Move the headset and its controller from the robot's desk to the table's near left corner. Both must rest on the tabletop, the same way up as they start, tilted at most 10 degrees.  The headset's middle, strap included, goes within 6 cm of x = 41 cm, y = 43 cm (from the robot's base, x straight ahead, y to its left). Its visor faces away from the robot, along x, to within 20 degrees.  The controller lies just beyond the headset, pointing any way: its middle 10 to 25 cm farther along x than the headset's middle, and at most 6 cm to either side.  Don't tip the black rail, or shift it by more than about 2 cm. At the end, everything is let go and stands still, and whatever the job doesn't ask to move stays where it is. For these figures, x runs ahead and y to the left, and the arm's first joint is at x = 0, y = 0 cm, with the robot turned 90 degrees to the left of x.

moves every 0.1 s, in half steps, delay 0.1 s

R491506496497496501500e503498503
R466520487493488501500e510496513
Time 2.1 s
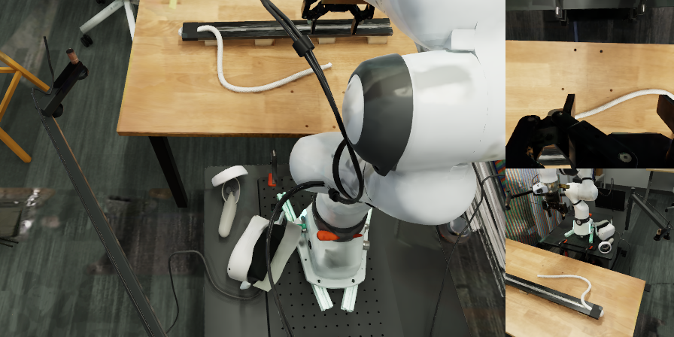C563 R547674424500600492400500499084e552583311

R429544469484474502500e518492528
R389568445472458503500e523488547
R361588415462444503500e526484566
R346602384454434500500e520482583
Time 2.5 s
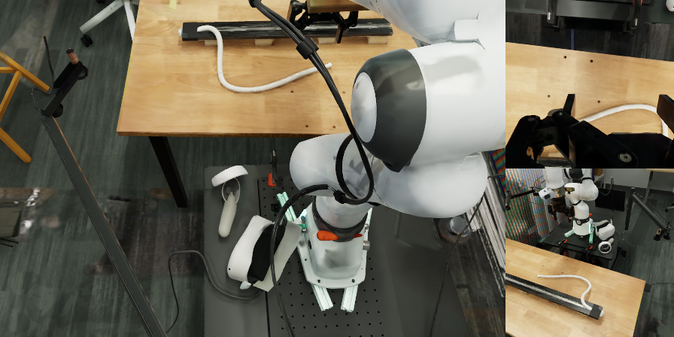C563 R537680419501599485401499486084e554583314

R347608352449426497500e508482595
R359608324444420493500e492484602
R384600302442416488500e475488601
R416590293444418484500e458492595
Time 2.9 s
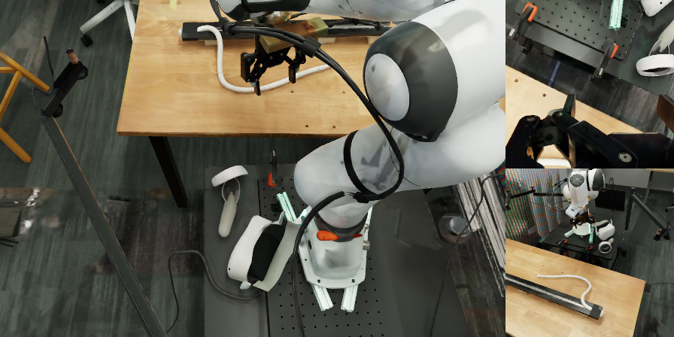C563 R514696397514592464413494452084e556580327

R449578294445420480500e444496582
R481566306451426478500e435500568
R505552325455434478500e432504551
R521538354461444479500e436506537
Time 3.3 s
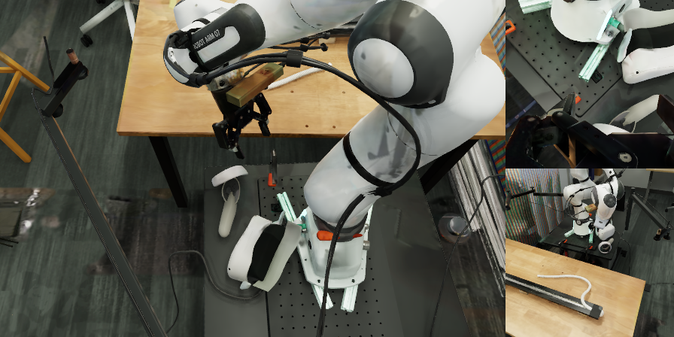C563 R505708369538580453435487425084e550579337

R525524389469456482500e446506524
R521512426477470488500e463504514
R513500460485484494500e482502507
R506494481490494498500
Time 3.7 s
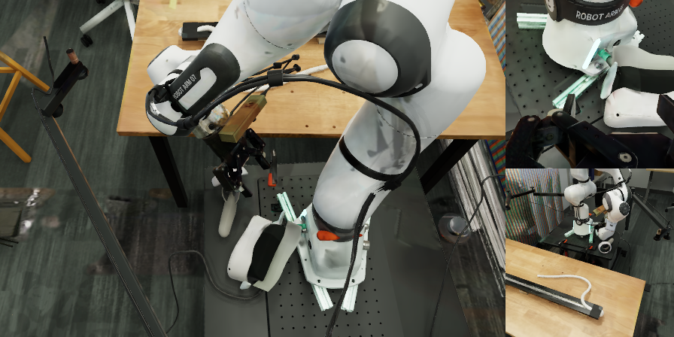C563 R508714349559567455455481413084e541580342

R503490493494500499500
R502488496493500501500
R500488496
R500490496
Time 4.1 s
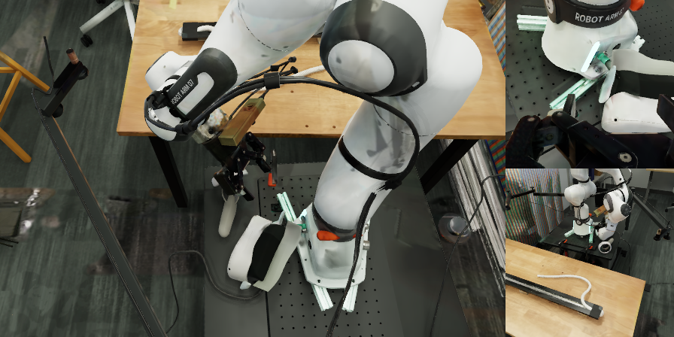C563 R509715348561566455457480412084e540580343

R497490497
R497492497
R496494498
R498496499
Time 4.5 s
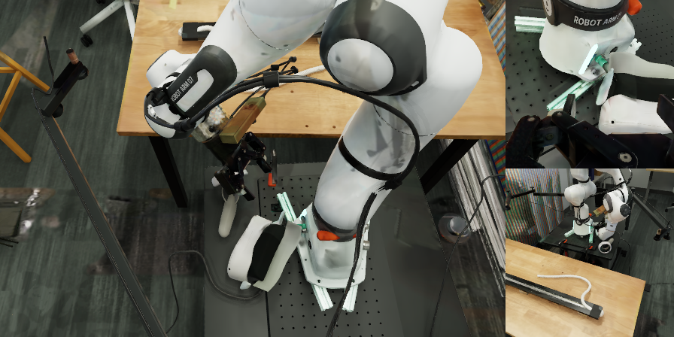C563 R509714347560565453457477413084e540580343

hold
hold
hold
R510510491502502501460
R521522483502502501460
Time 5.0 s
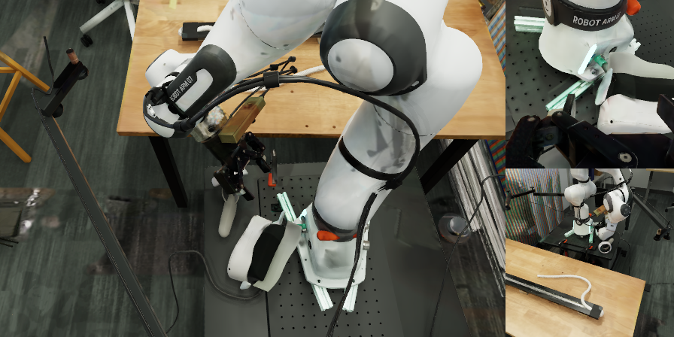C563 R509713347560564453457477413084e540580343

R538542469502502501460
R552560457504500502461
R557568455504500502471
R559570456504500502480
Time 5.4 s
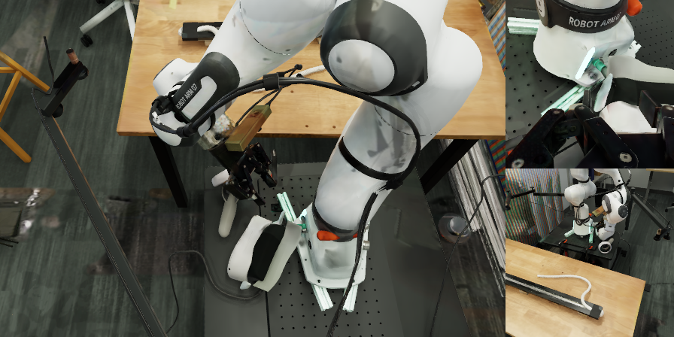C563 R513718343560564452456477413048e540580343

R548560464504500502490
R539550471
R529542478
R524538480
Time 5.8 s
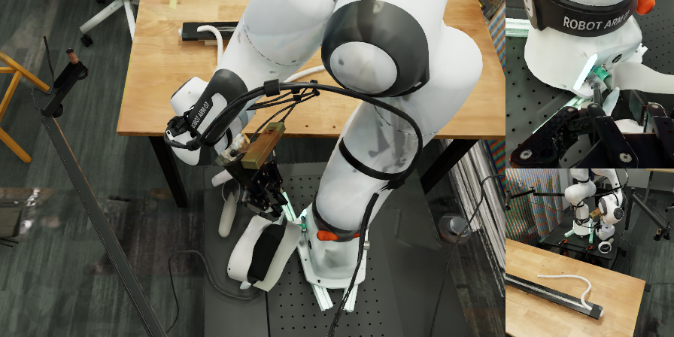C563 R519724338560564452455477414032e540580342

R517532486
R511526490
R507520494
R503518497
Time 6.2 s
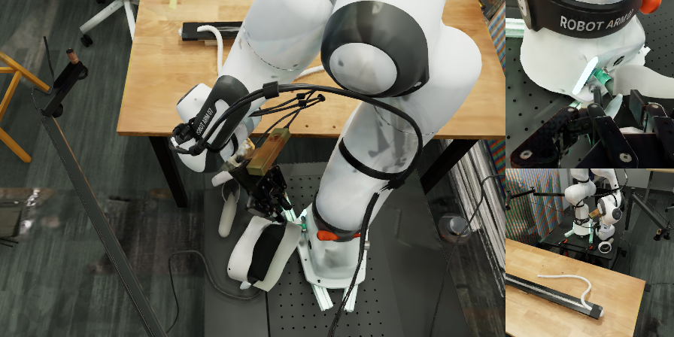C563 R522726336560564452455477414032e539580342

R503518497
R503518497
R503514497
R503510499
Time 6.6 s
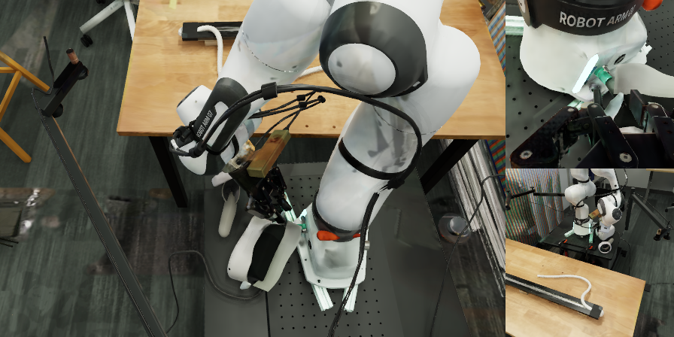C563 R522728336560565453456478413032e538580342

R502504501
hold
hold
hold
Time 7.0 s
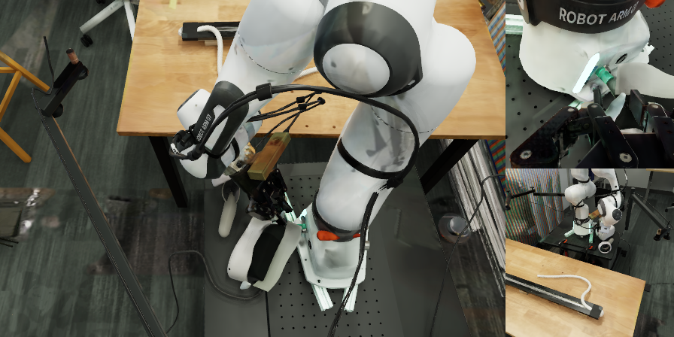C563 R522729336560565453456478413032e537581343

hold
hold
hold
hold
hold
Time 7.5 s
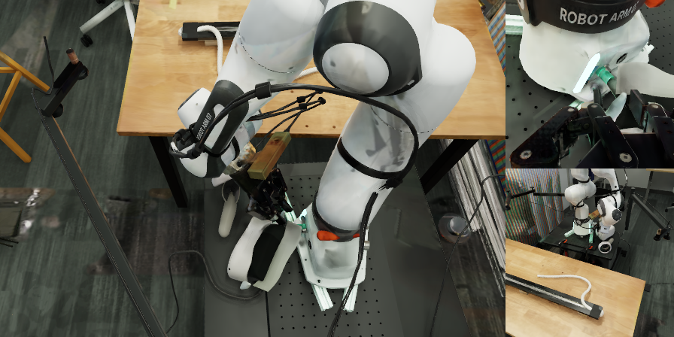C563 R523729336560565453456478413032e537581343

hold
R499498502499500502468
R499498502499500502468
R499498502499500502470
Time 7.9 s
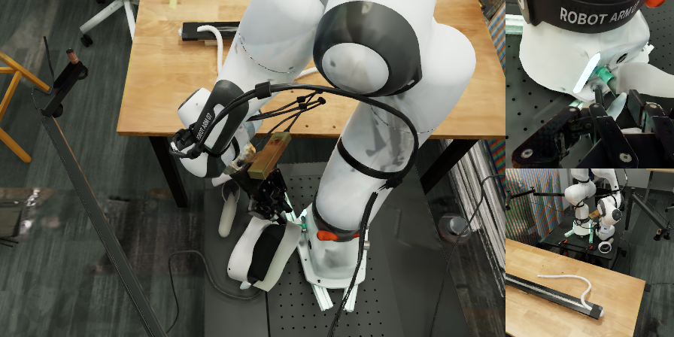C563 R523729336560565453456478413025e537581343

R500498500500500500480
R499498502500500500485
R499498502500500500485
R500498500500500500485
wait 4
R498482504
R496464505
R492428509
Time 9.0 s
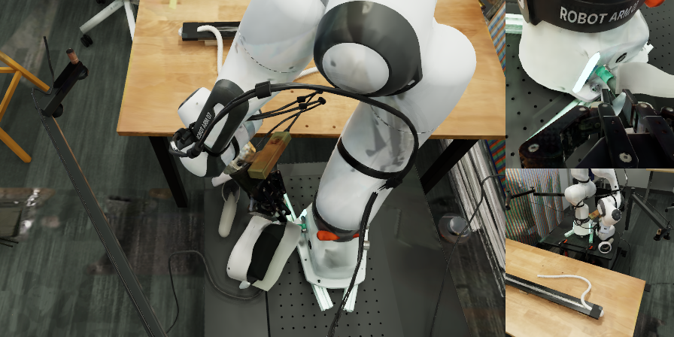C563 R522729336560565453456477413015e537581343

R489394510
R482362521
R480342526
R467340551506512501490
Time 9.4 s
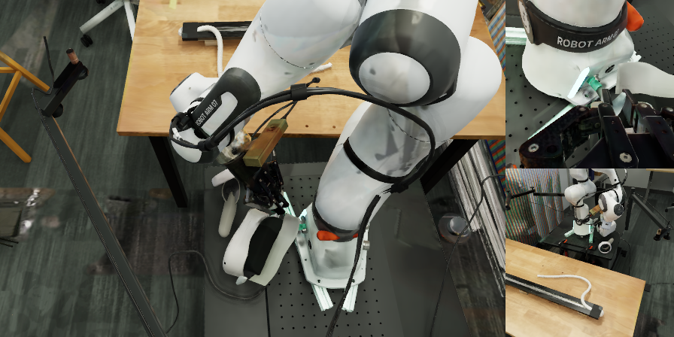C563 R520716337560564452456476413015e548580338

R454346574506520501490
R440382607504534500490
R427416632501544498490
R417454649498550495490
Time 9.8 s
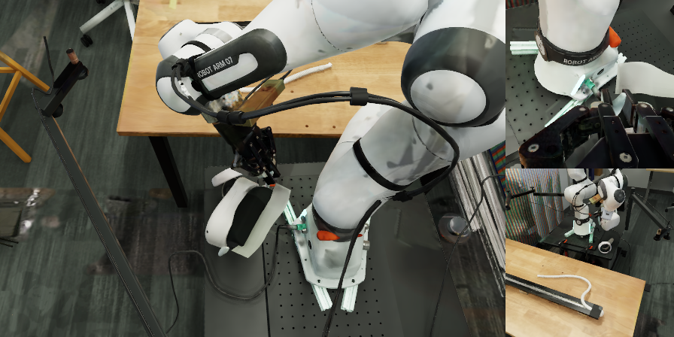C563 R513695347553568449449477417015e559580333

R413482658496552489490
R407500662495552487490
R402510662493552486490
R394512661490554487490
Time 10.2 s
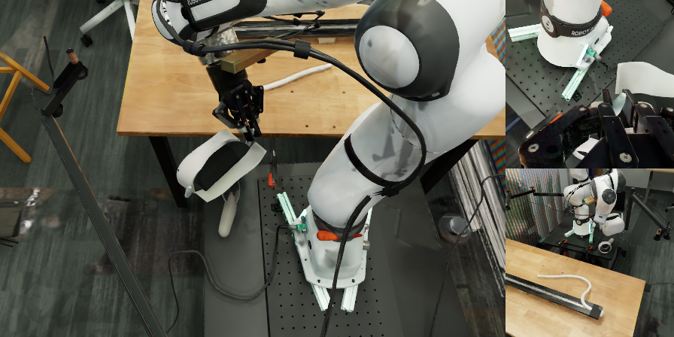C563 R502691370536570438430476432015e551580342

R392512662491554490490
R392512662491554490490
R392512662491554492490
R393514663491554492490
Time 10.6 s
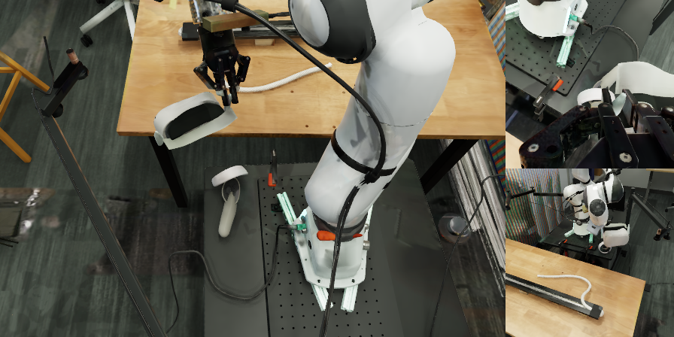C563 R489691393517570430414476454015e536583357

R393520663491554492490
R397538660492552492490
R399558656492550492490
R417590623491540492490
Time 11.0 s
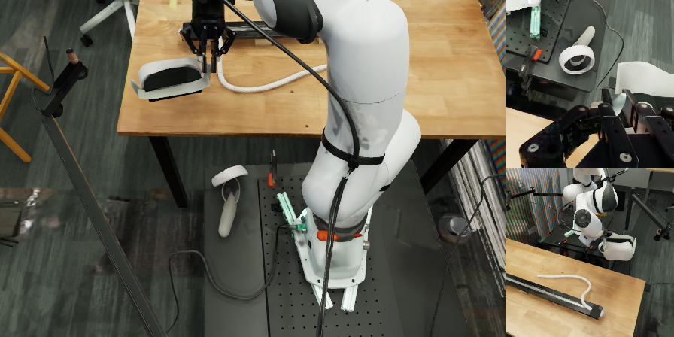C563 R475693417497569428405474480015e526591371

R432620595491530492490
R451630562491520492490
R460630541494514493490
R468612523494508493490
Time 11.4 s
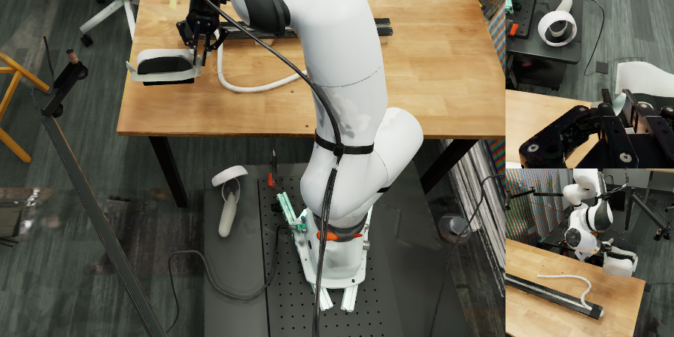C563 R469704430486568428403475494015e520601382

R475594513496504494490
R477582507
R479576504
R479566502
